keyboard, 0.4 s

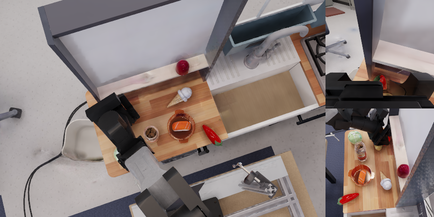R -132 944 184, -35 58 73, 85 -14 52, 63. Camera 966, 1 98 20, 100 -1 0

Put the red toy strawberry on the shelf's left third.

> f1 x2
